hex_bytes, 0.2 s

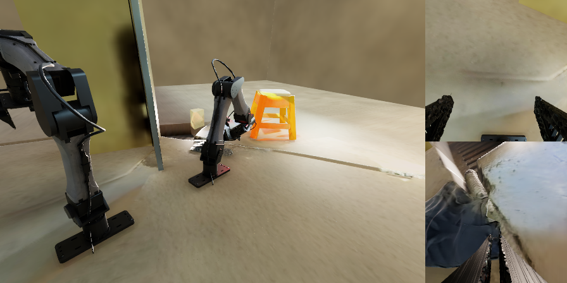R 69 474 1121, -58 61 54, 77 20 61, 10. L -563 197 606, -32 89 32, 72 0 70, 94. Camera 509, 0 40 92, 100 0 0

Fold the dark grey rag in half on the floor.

8D27E376A71E7AE702F1A800800800800800800000
